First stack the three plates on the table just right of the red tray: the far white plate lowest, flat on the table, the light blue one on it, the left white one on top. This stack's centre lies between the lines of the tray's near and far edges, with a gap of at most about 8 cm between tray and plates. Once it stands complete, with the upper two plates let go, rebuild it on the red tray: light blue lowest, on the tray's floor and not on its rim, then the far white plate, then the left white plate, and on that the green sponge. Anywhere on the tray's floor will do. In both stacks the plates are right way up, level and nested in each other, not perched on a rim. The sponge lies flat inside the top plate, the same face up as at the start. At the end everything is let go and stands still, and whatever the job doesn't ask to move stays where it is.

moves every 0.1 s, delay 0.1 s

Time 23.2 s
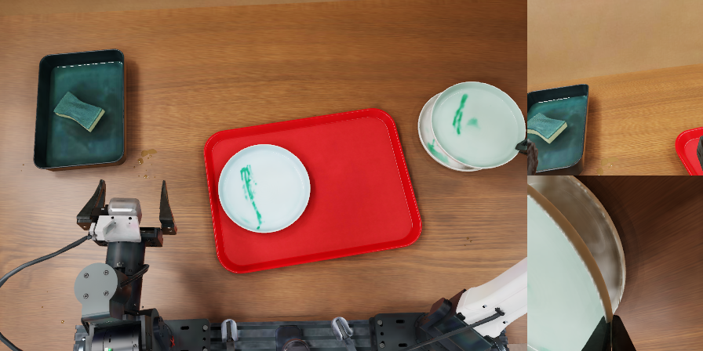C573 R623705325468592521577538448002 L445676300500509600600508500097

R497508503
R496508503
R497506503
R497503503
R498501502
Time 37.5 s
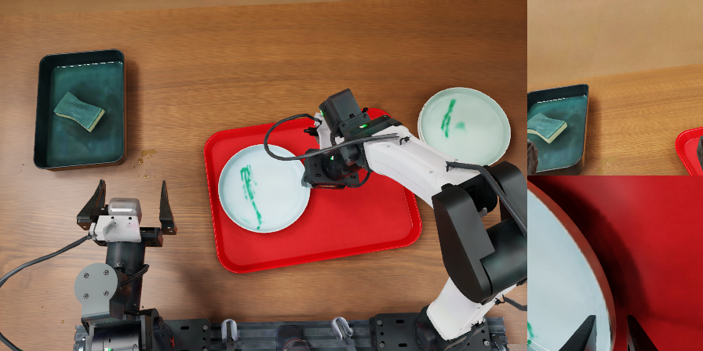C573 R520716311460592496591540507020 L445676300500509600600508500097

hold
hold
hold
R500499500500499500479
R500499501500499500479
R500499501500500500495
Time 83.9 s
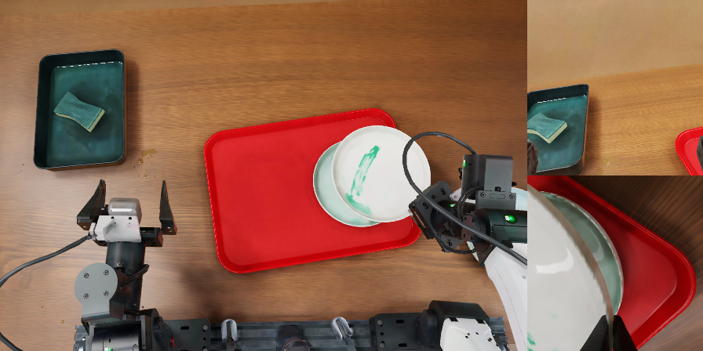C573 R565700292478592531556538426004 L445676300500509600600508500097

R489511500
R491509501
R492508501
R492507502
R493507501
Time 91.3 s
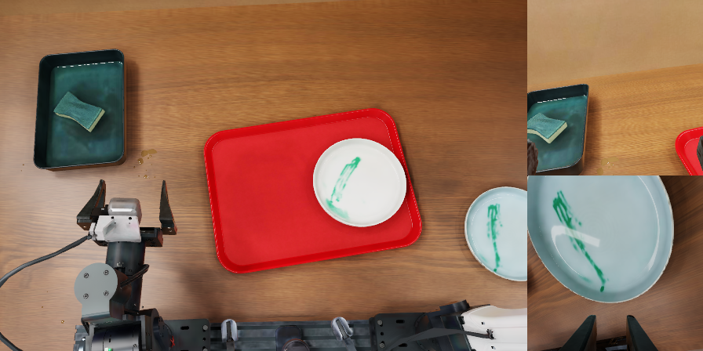C573 R631695269467592521575540447020 L445676300500509600600508500097

R520511498502495499500
R512516503502496499500
R511519505502497500500
R508518505
R505515504
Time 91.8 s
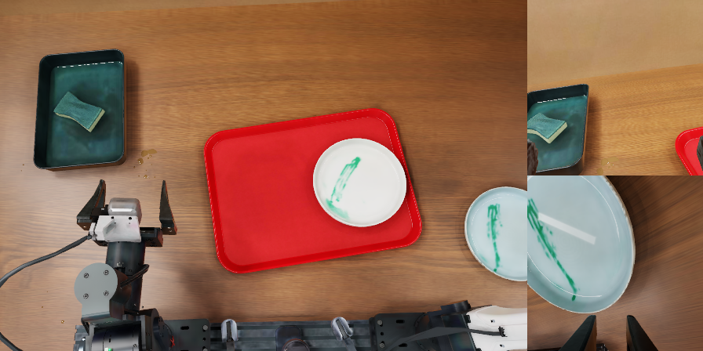C573 R638701268466592521578540451020 L445676300500509600600508500097

R503513505
R500511505
R497511505
R495512505
R495512506
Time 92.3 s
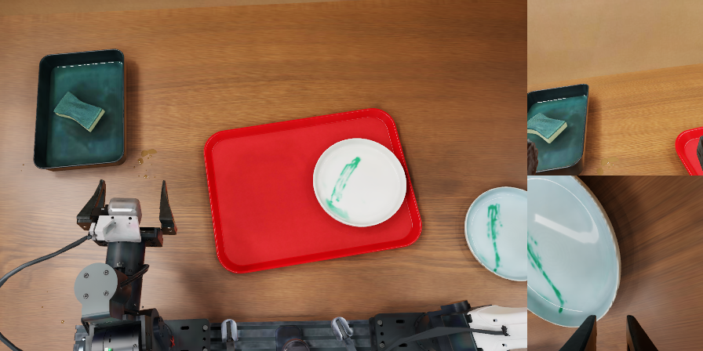C573 R640705269467592521578539452020 L445676300500509600600508500097

R495512506501500503500
R495509505
R495506504501500503500
R496504504501500503500
R496504504
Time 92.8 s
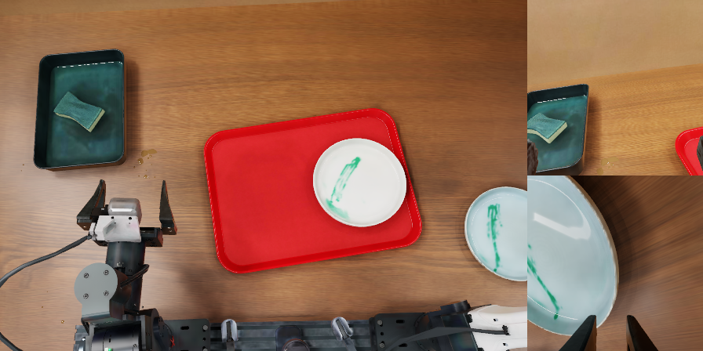C573 R640708270467592520579539452020 L445676300500509600600508500097

R496504504
R496504503
R496504503
R496504503
R496511506
R496517508
R495515507501501503500
R494512506501501503500
R496510506
R496511507
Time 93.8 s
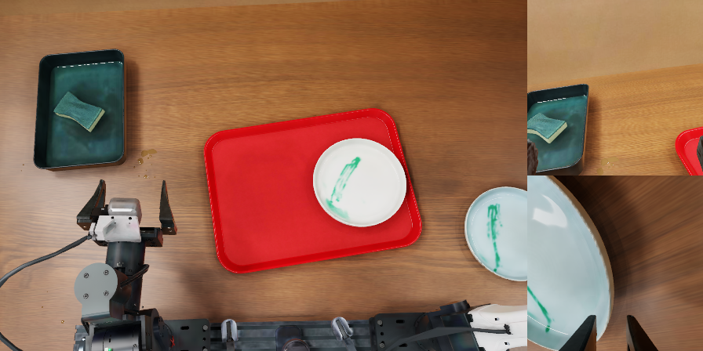C573 R640712271467592520579539453020 L445676300500509600600508500097

R495510507501501503500
R495510506501501503500
R496510506501501503500
R496510506501501503500
R495508506502501503500
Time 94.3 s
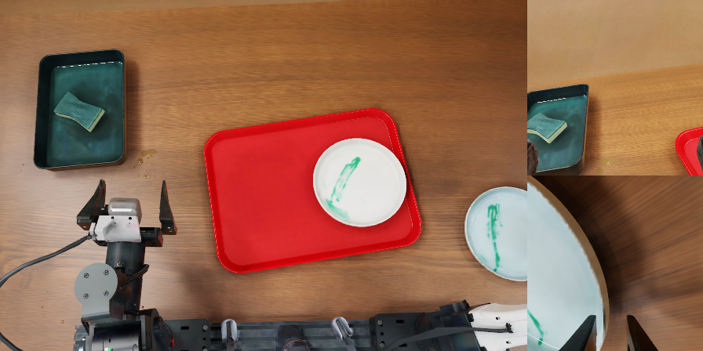C573 R640716272467592519579539453020 L445676300500509600600508500097

R495505505502501502500
R496503504
R496501504
R497501504
R497501504
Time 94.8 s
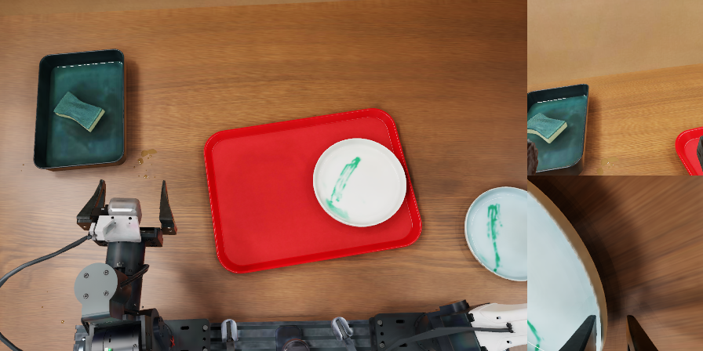C573 R639717272466592519579539452020 L445676300500509600600508500097

R497501504
R497501504
R497501504
R497501504
R498501503
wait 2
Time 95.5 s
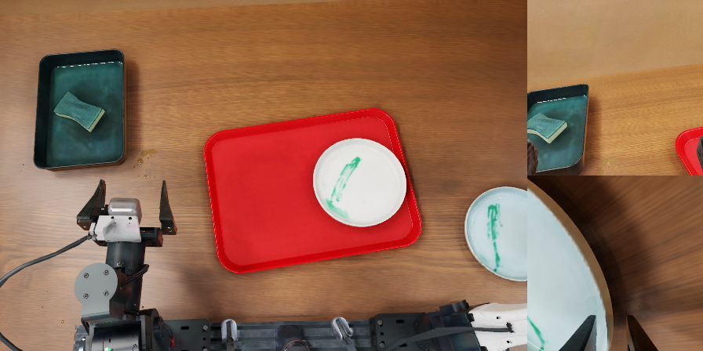C573 R639717273466592521578540453020 L445676300500509600600508500097

hold
R500501500500500501479
R500500500500500501479
R500500500500500500495
hold
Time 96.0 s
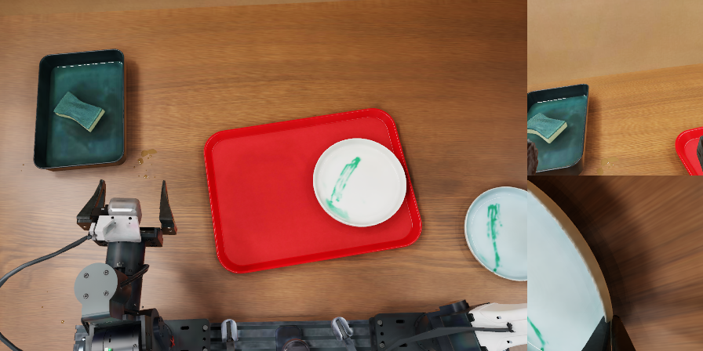C573 R639718273465591521578541452002 L445676300500509600600508500097

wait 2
R507489502501500497498
R513478504502500494498
R514468504502500493498
R513458504502500493498
R511441505502496493498
R511427508502493492498
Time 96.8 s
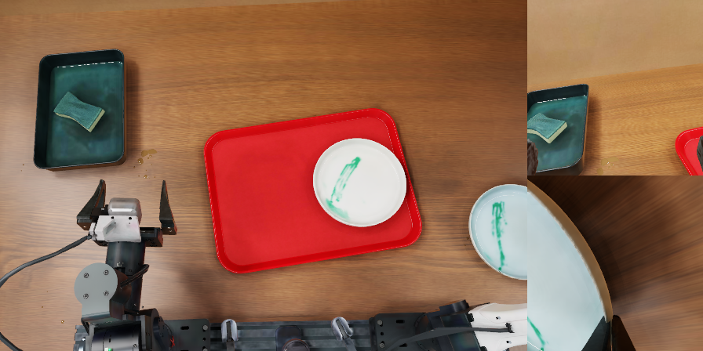C573 R639712273464591521577542452002 L445676300500509600600508500097

R504427514503488491498
R494433517503484492498
R481456518502483494498
R475475519502485494498
R469486518501487495498
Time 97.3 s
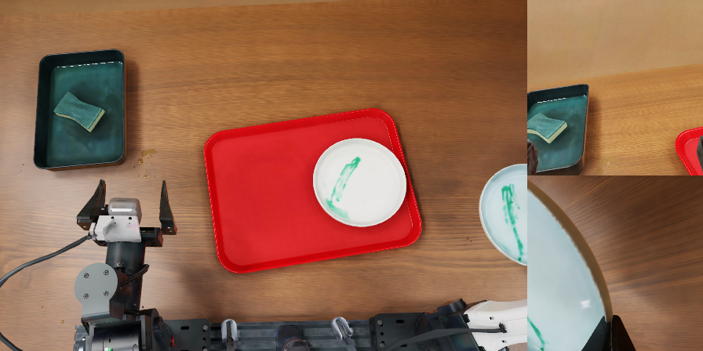C573 R635691280461591516584542465002 L445676300500509600600508500097

R473490511500491496498
R474492511500492497498
R471494512500492497498
R465496515500491497498
R473494512501493497498
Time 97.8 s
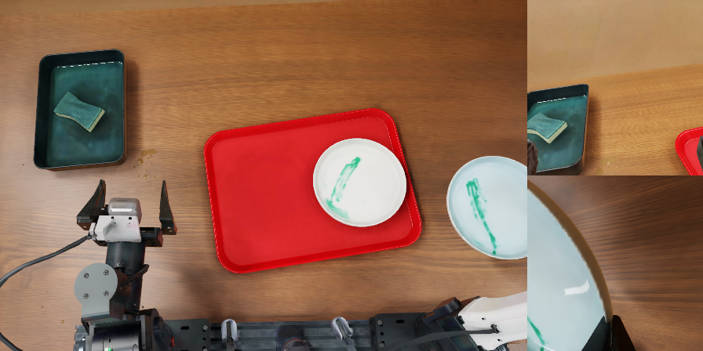C573 R621691287459591509588542479002 L445676300500509600600508500097

R474491513502494497498
R471491515502494497498
R464490519502492497498
R473490514503495498498
R474490514503496498498
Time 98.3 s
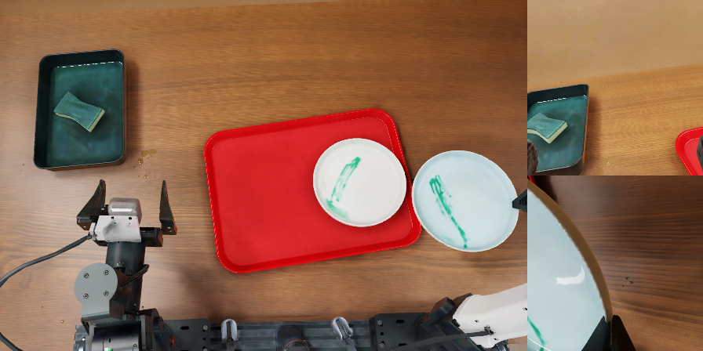C573 R608692294458591501590542490002 L445676300500509600600508500097

R470491516503495498498
R464490520503493498498
R472489515504495499498
R473490514504496499498
R470491516504495499498
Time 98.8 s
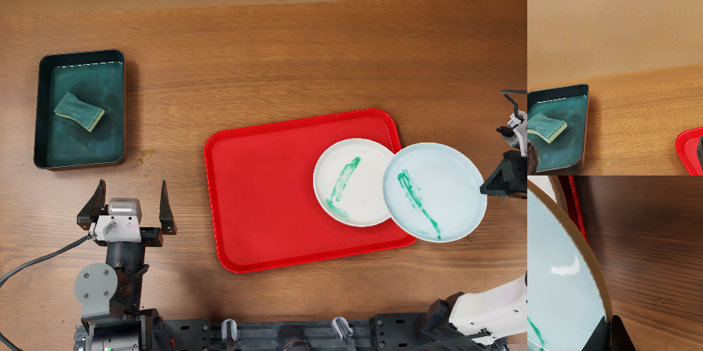C573 R595692300459591496591541500002 L445676300500509600600508500097

R463490519503493499498
R472490514503496500498
R474493516504496500498
R472496520504495499498
R466499522503494499498
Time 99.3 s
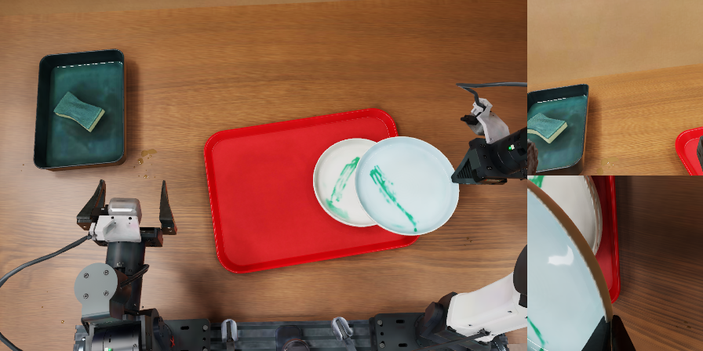C573 R583692306460591492591540510002 L445676300500509600600508500097

R475498517502496500498
R484506515
R490510515503501500498
R489513512
R489514505500500502498
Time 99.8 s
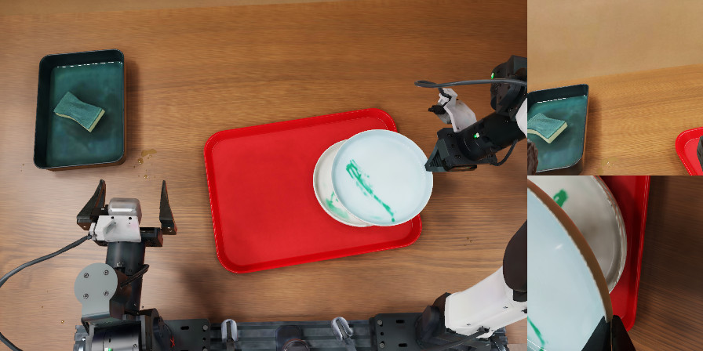C573 R574696312462592493591539517002 L445676300500509600600508500097

R491511503
R493509503
R495507503
R496507502
R496506501
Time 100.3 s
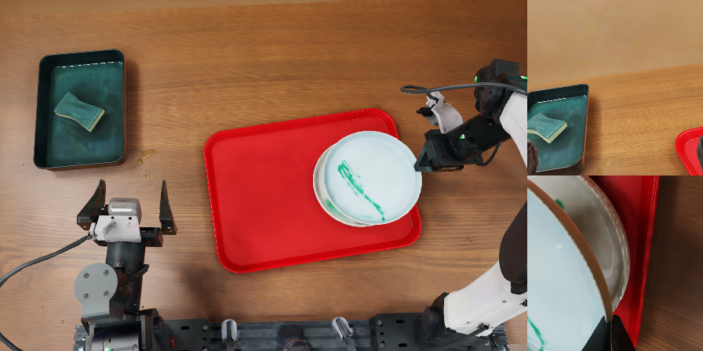C573 R571702314462592492590539517002 L445676300500509600600508500097

R496506501
R496506502
R497503501
R498501501
R498499501
